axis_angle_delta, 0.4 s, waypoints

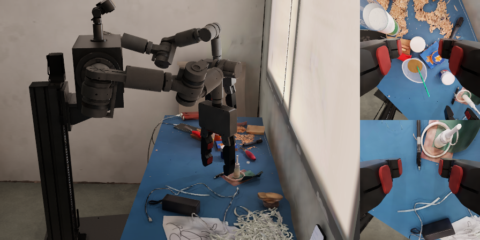R 480 -135 57, 5 3 -100, 57 -82 0, 106. L 591 275 157, 13 9 -99, 66 -75 2, 106. Camera 76 -1767 884, 13 93 -34, 99 -14 0

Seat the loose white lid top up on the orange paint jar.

right position: -0.5 0.7 -1.7; rotation: 0.37 -0.43 0.82 0.9; gripper: 3.3
left position: -0.2 0.3 -0.4; rotation: 0.03 0.83 0.55 0.5; gripper: 10.6
